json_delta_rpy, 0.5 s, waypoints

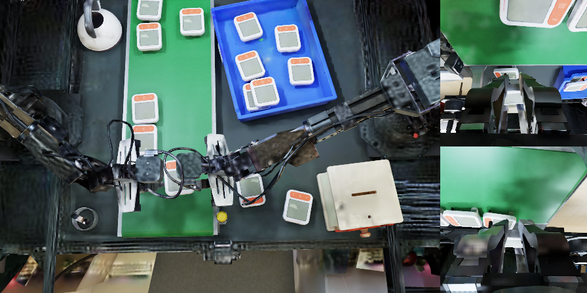R -163 57 140, -5 60 -80, -100 -9 0, 11. L -164 139 135, 4 -62 -79, 100 3 2, 10. Camera -304 11 989, 24 -1 -97, -2 -100 0

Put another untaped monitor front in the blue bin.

{"right": {"position": {"x": 104.3, "y": -95.7, "z": -5.6}, "rotation": {"roll": -0.5, "pitch": 0.1, "yaw": -3.9}, "grip": 0.17}, "left": {"position": {"x": 107.3, "y": -109.0, "z": 7.0}, "rotation": {"roll": -4.0, "pitch": 1.0, "yaw": -2.3}}}
